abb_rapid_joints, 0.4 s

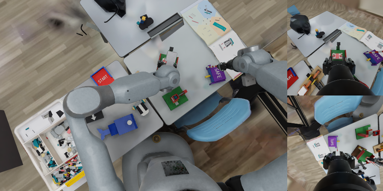R joints 80 58 -146 99 -37 29 -3, 513 -332 194, 25 4 -97, -16 99 0, 23. L joints 144 77 -96 -89 -143 14 -52, 573 -73 142, 47 -15 -87, -30 -95 0, 51. Camera 257 85 1165, 14 -2 -99, -10 -100 0
T_ROB_R: MoveAbsJ [80.1,57.8,-145.9,98.8,-37.5,28.7,-2.6], vmax, fine, tool0;
T_ROB_R: g_MoveTo 22.9;
T_ROB_L: MoveAbsJ [143.7,77.0,-95.7,-88.5,-142.9,13.8,-52.5], vmax, fine, tool0;
T_ROB_L: g_MoveTo 51.2;

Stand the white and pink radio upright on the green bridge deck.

T_ROB_R: g_MoveTo 23.1;
T_ROB_L: MoveAbsJ [144.3,78.1,-96.0,-87.2,-142.6,14.4,-52.2], vmax, fine, tool0;
T_ROB_L: g_MoveTo 10.7;
